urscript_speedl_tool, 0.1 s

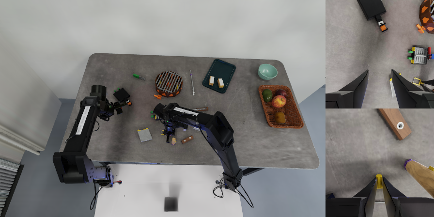R 58 964 385, 6 100 -1, -19 0 -98, 9. L -220 823 439, 21 91 36, 93 -30 20, 37. Camera 979, 2 87 49, 100 -2 0

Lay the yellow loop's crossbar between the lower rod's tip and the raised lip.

speedl(in_tool([-0.018, 0.003, -0.002, 0.00, 0.00, -0.05]), a=5) # right
rq_move(255) # right
speedl(in_tool([0.000, 0.000, 0.000, 0.00, 0.00, 0.00]), a=5) # left
rq_move(143) # left
